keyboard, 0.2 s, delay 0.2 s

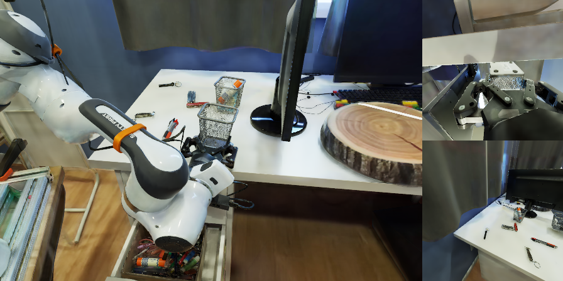R 9 425 629, 25 -7 97, -97 -8 24, 78. Camera 489, -1 57 82, 100 1 0

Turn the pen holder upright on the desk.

> f4 x41
